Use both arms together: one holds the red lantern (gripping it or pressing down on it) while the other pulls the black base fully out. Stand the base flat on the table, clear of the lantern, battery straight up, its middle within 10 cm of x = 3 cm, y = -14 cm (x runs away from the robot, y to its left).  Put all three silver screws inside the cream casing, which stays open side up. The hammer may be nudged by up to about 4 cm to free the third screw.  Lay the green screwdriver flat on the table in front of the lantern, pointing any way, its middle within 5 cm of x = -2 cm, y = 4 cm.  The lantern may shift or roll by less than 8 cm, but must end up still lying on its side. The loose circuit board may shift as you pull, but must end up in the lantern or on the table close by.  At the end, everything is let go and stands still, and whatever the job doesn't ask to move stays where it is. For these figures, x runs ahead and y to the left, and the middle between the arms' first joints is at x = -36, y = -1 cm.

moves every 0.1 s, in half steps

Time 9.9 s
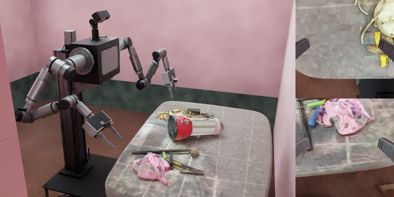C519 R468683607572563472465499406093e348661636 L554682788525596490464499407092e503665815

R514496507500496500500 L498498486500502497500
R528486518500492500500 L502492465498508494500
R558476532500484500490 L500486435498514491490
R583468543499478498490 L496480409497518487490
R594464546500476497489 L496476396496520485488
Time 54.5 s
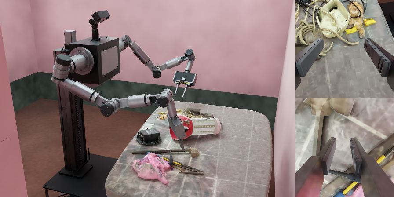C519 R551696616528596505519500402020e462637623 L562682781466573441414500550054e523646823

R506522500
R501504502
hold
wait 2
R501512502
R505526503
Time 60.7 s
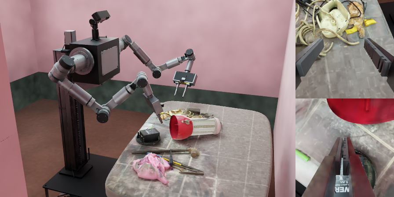C519 R526685676537592515533502406003e446658655 L562682781466573441414500550054e523646823

R502502580504490492500
R507502580504488492500
R510502580505488493500
R513502578505488490500
R516504578505488490500
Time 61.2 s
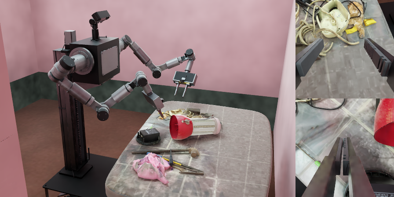C519 R529685697543588522542502409003e443659664 L562682781466573441414500550054e523646823

R514504579505488490500
R514502579505488490500
R514502579504488492500
R515502576504488492500
R516504578505486490500
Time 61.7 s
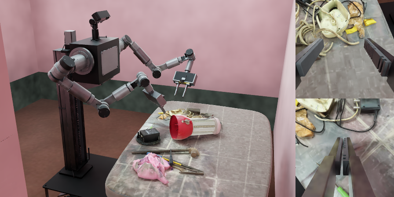C519 R533686719547583531553502415003e441657671 L562682781466573441414500550054e523646823

R520506577505488490500
R522508573505488490500
R524510563505488493500e517486501
R528512555503492495500e523484496
R534516550502492493500
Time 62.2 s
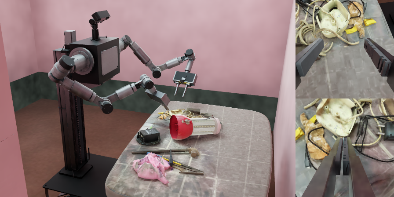C519 R540689736549578539561501421003e444653674 L562682781466573441414500550054e523646823

R537514547504492492500
R537516547503492495500
R537516547503492495500
R532512538503494495500
R526510528502494496500
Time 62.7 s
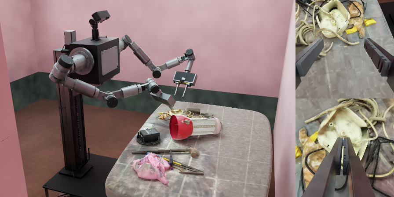C519 R549694748550574545567500425003e450646676 L562682781466573441414500550054e523646823

R516504516
R504500505
hold
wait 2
R500514500
R500530500
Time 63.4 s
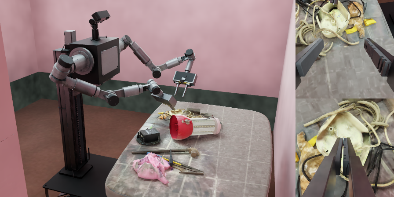C519 R551696749551573546568499426003e451645677 L562682781466573441414500550054e523646823

R500536500
R500536500
R500522500500500500514
R500506500500500500512
hold
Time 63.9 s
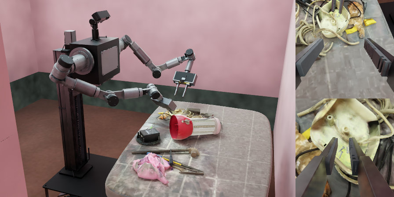C519 R550702750550574546568500426016e451645677 L562682781466573441414500550054e523646823

hold
hold
hold
R500480500
R500460500
R493442495500500500506
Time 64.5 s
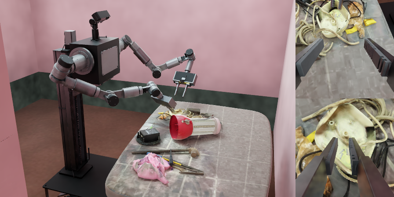C519 R550696749550574546568499427017e451645676 L562682781466573441414500550054e523646823

R487428490500500500506
R468420475500500500534
R452416459500500500532e490530469
R460442465500502500533e497522469
R474462475500500500520
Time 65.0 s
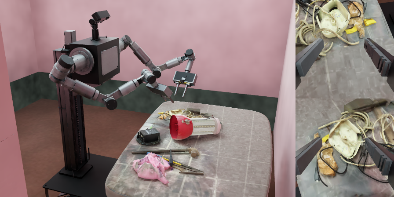C519 R542676742551573546568499426061e449650672 L562682781466573441414500550054e523646823

R487482488500500500507
R497498497
hold
hold
hold
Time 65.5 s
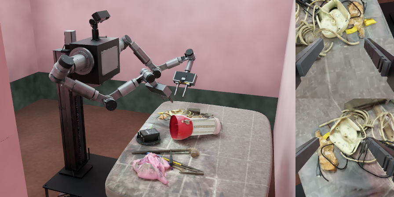C519 R541675741550573545568499426065e449650671 L562682781466573441414500550054e523646823

hold
hold
hold
hold
hold
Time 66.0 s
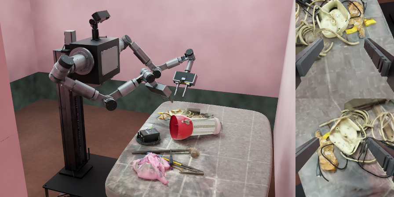C519 R541675741550573545568499426065e449650671 L562682781466573441414500550054e523646823

hold
hold
hold
hold
hold
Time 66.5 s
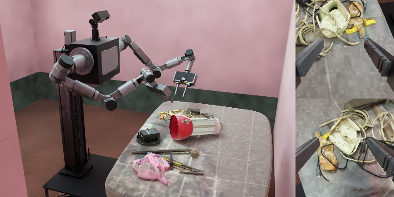C519 R541675741550573545568499426065e449650671 L562682781466573441414500550054e523646823

done
